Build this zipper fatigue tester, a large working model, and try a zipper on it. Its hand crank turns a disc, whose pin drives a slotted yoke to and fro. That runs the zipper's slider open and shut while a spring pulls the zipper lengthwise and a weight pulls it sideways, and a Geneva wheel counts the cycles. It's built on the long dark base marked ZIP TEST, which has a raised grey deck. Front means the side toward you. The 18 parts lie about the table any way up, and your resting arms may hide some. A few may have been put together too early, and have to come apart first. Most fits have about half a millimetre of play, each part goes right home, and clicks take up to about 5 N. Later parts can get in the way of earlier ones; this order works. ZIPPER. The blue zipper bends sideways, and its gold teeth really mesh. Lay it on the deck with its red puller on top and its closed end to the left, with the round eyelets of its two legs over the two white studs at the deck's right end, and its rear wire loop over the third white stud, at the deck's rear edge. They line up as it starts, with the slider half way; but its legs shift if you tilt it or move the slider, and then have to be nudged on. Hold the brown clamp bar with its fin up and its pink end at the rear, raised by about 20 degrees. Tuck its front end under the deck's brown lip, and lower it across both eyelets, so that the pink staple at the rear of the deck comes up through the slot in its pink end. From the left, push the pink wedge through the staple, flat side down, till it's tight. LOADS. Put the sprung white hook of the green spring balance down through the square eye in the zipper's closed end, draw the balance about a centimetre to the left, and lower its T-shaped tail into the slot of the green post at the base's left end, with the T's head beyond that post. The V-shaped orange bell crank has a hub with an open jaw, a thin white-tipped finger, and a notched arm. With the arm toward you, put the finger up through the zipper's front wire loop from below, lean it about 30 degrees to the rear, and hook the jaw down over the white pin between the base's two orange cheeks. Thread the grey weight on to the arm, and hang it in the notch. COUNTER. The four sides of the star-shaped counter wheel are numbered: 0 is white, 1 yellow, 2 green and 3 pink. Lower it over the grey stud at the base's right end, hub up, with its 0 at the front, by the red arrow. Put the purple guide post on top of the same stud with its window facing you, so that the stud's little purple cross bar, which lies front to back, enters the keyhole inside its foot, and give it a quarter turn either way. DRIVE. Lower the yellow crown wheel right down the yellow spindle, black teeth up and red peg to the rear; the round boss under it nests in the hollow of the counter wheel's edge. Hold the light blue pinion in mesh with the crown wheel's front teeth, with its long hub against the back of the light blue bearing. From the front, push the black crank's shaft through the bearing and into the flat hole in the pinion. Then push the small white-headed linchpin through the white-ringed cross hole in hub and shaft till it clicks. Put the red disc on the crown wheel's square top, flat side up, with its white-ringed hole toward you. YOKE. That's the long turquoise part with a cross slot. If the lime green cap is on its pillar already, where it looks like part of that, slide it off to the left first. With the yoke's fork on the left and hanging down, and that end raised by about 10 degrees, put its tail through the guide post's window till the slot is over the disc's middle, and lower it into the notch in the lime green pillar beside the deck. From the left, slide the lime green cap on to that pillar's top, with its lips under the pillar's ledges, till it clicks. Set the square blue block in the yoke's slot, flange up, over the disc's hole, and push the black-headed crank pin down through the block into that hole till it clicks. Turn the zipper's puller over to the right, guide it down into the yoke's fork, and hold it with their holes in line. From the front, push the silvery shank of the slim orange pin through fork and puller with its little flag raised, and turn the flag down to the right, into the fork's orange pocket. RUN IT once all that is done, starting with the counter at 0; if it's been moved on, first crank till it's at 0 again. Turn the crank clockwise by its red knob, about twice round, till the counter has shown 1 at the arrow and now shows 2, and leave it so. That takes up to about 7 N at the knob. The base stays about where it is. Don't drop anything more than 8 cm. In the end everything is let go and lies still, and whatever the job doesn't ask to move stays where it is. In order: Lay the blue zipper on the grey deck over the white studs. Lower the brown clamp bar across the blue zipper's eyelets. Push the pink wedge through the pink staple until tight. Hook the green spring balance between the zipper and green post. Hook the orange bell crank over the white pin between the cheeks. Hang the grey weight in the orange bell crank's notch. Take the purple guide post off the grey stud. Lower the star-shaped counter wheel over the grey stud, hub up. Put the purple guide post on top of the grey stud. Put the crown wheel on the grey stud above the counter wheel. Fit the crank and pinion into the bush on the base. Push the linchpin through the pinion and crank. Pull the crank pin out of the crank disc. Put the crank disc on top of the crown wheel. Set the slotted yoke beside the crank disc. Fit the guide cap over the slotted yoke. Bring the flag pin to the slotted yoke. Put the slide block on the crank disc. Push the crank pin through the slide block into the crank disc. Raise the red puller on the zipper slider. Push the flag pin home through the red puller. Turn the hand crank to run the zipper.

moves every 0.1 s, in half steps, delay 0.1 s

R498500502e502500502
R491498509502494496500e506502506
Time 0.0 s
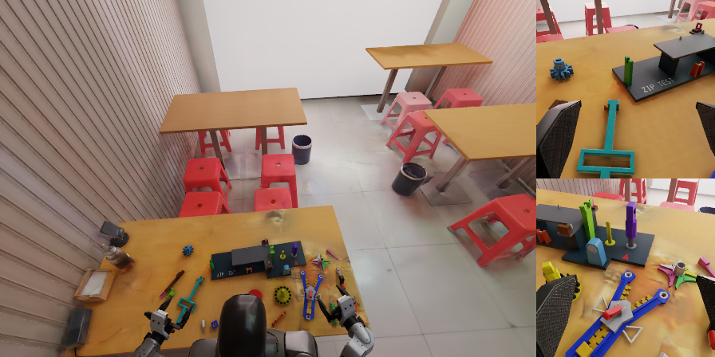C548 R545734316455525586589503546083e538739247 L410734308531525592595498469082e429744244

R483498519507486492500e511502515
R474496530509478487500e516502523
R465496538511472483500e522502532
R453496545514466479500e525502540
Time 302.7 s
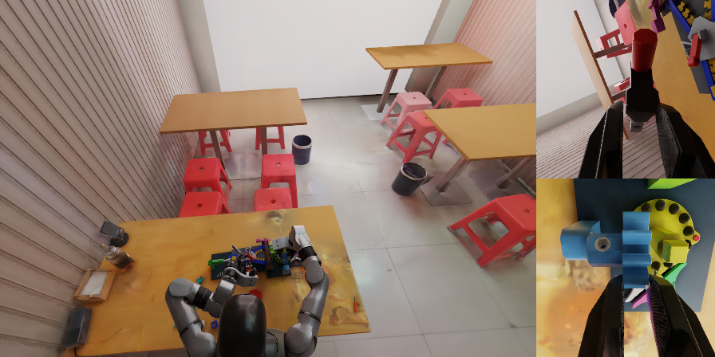C548 R513752359480598495486502599016e531699317 L469722346521546586466586462020e422699307

R498512502 L621542465497538514490
R500512502 L615556460491538519490
R500508502 L608568456486540527490
L606574452486542531490
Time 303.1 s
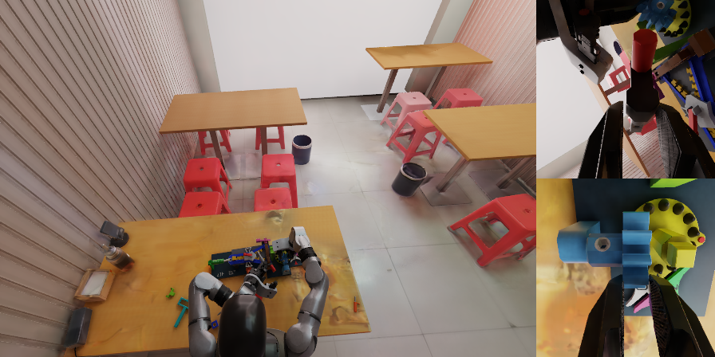C548 R513754358480598495486502599016e531700317 L491730339536551578451581469020e437707313

L598582449487542535490
Re494486502 L592592447489544537490
Re494486502 L567600461494536534490
L550606472496528528490
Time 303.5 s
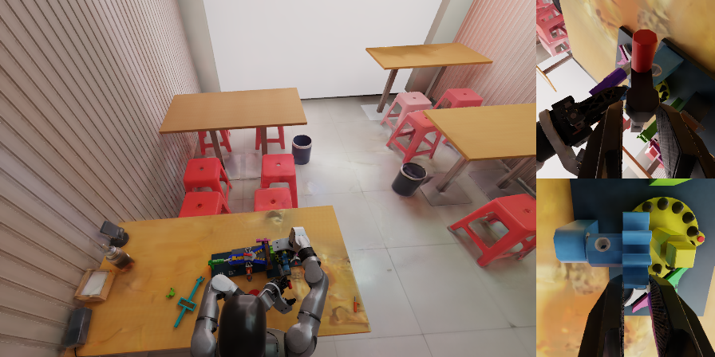C548 R513754359481598495485502599016e531700317 L509745329543565562429567479021e449714313

L531586488499518518490
L520566495501510510490
L508536499502506504490
L506514496
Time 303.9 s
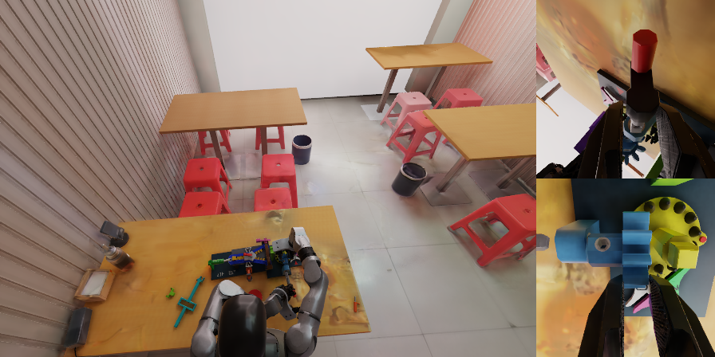C548 R513755359481598495485502599016e530699317 L514760327541571557420558485021e453720311

R498496502 L504502496
L504502496
L504500498
L502500496
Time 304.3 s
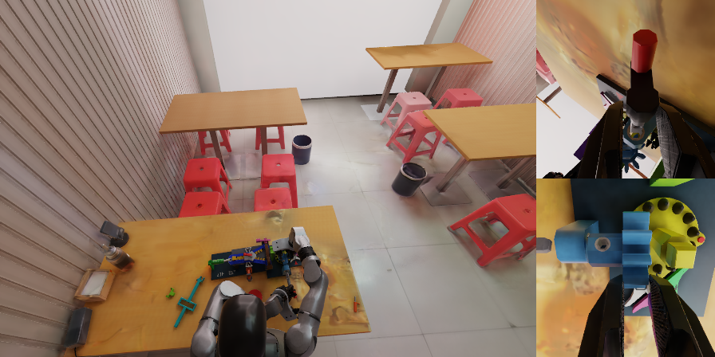C548 R513754359481598495485502599016e530699317 L514761327541571557420558486021e453721311

L502500496
L502500496
hold
hold
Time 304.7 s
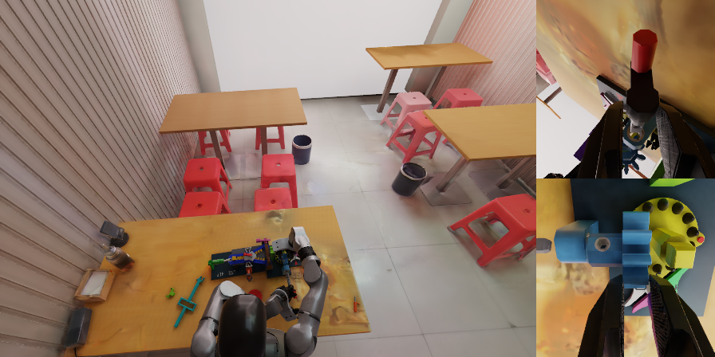C548 R513754359481598495485502599016e530699317 L514761327542571557420558486021e453721311

R500502500 L500500502
R500506500500498502490 L500500506
R500508500 L499500508502500498490
R500510500 L497500512
R500510500 L497500510
R500512498 L500500506
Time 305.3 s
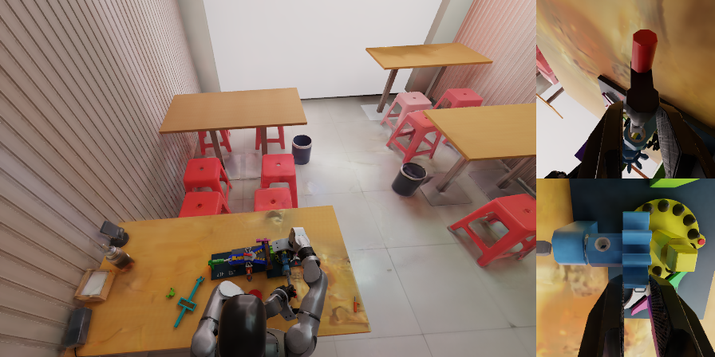C548 R513755359480598495484502599016e530700317 L514761327543570557420559488021e453721311

R502512498 L500500506
R500512498 L497500510
R502512498 L499500510
R502510498 L497502512
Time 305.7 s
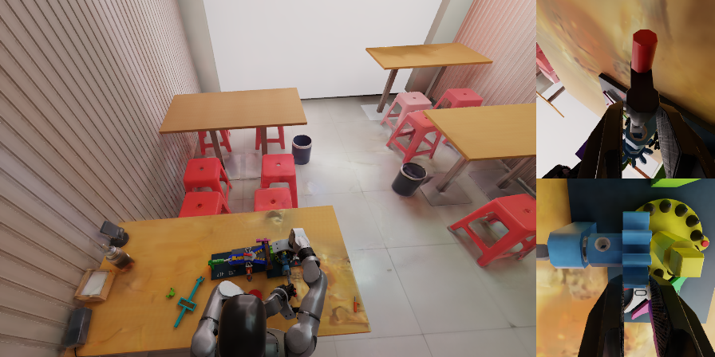C548 R513757359480598495484502599016e530700317 L514761328543570558420559488021e452721311

R502508498 L497502512
R502504496 L495502512
R502504496 L497500510
R502504496 L499500510
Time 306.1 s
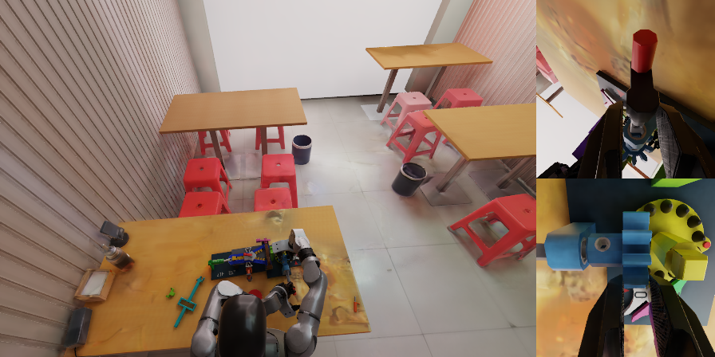C548 R513758359480598495484501599016e530701317 L514761330542570557420559487021e452721311

R502502498 L499498514
R502504498 L499496514
R500500500 L500500500500500500490
R500500500 L500500500
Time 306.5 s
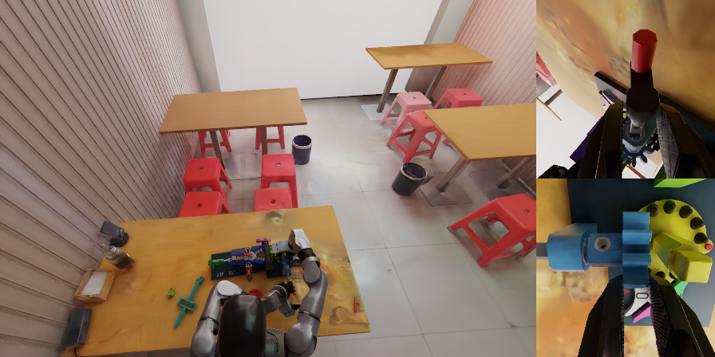C548 R513758358480598495484502599016e530701317 L514762330542571556419558487021e451721311

hold
hold
hold
R500498498 L500498500498502502490
R502498498 L500496498
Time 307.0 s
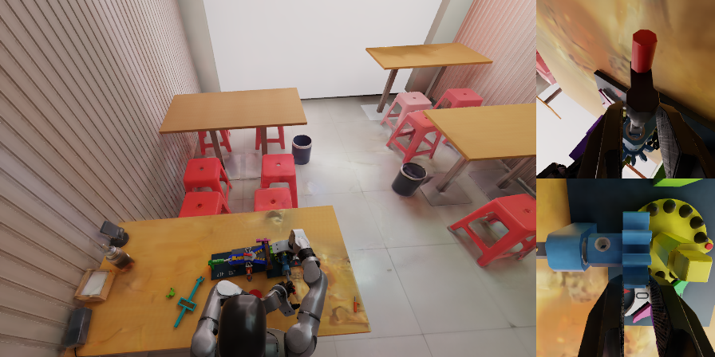C548 R513758358480598495484502599016e530701317 L514762331542571556420558487021e451721311

hold
hold
L500498502
L498498504
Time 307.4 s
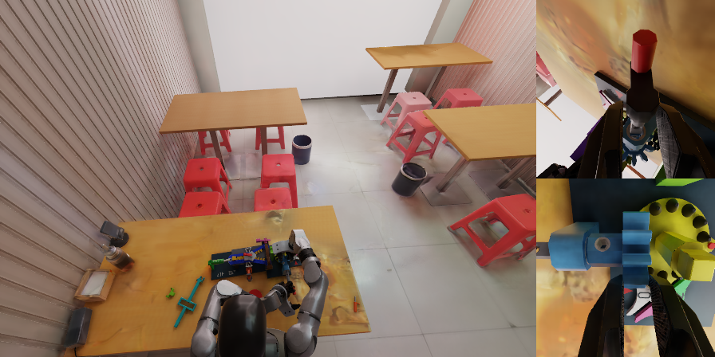C548 R513758358480598495484502599016e530701317 L514761331542572556419558487021e451720311

L498498506
L500496506
L502498506
L499498508
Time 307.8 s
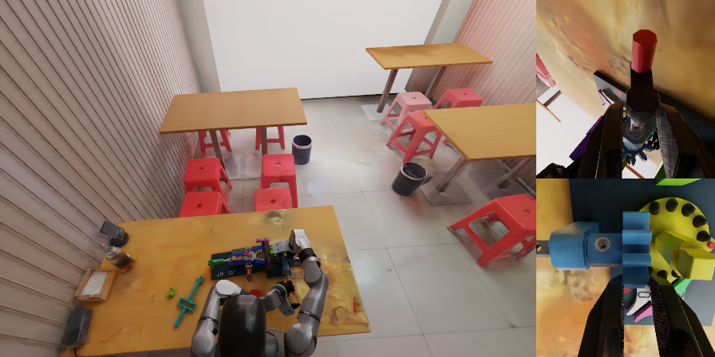C548 R513758358480598495484502599016e531701317 L513761331542572555419557487021e450720311

L499498510
L497498510
L499498512
L499498512
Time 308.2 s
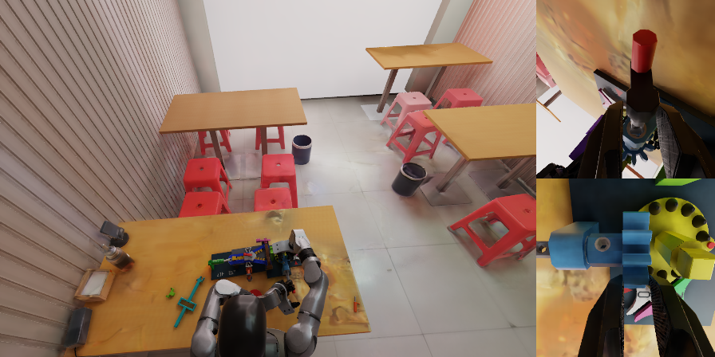C548 R513758358480598495484502599016e531701317 L513761332542572555419557487021e450720311

L499500510
L497500508
L500500506
L500500504
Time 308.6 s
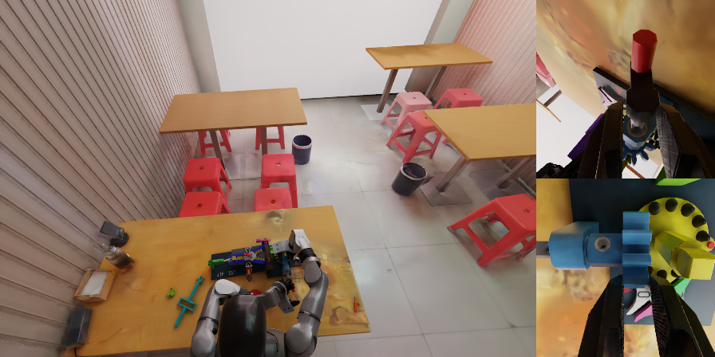C548 R513758358480598495484502599016e531701317 L513761333542572555419557487021e450720312

hold
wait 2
L500498502
L498496504500500498490
L498498504
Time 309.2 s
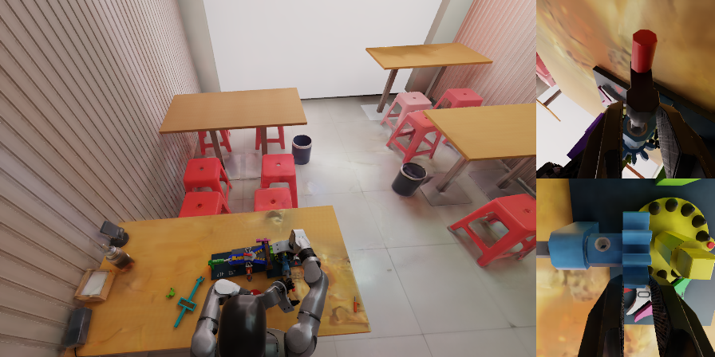C548 R513758358480598495484502599016e531701317 L513761334542572555419558487021e450720312

hold
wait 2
L500500500
L500500504
L500500506
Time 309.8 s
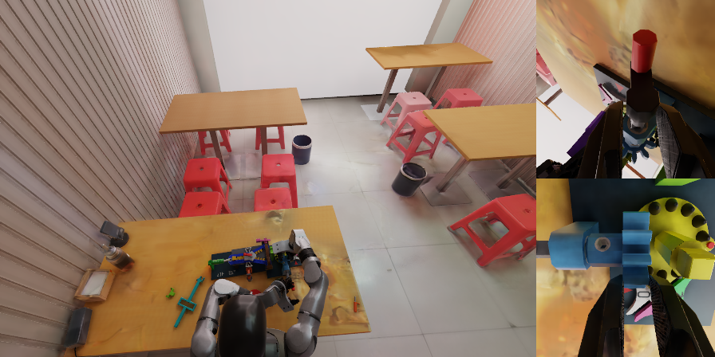C548 R513758358480598495484502599016e531701317 L513761334543571555420558487021e449720312

L497500508
L497500508
L497500510
L497500510
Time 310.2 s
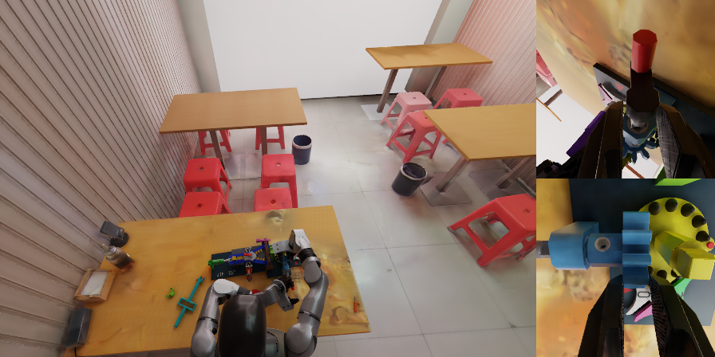C548 R513758358480598495484502599016e531701317 L513761335543571555420558487021e449719312

L497500512
L497500512
L497500514
L497500514
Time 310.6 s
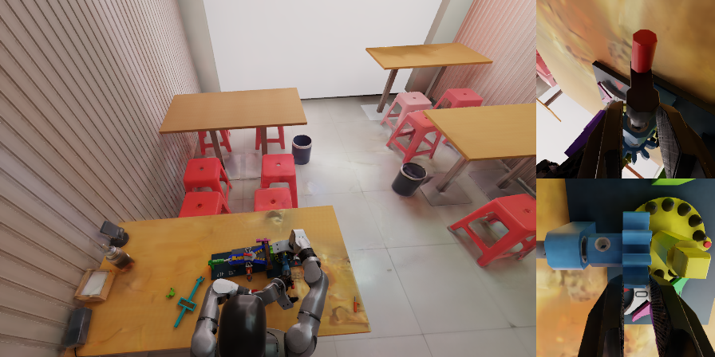C548 R513758359480598496485500599016e531701317 L513761336543572555420558487021e448719312

L497500516
R498500496 L497500512
R498500496 L497498510
R496500496 L500500500500500500490
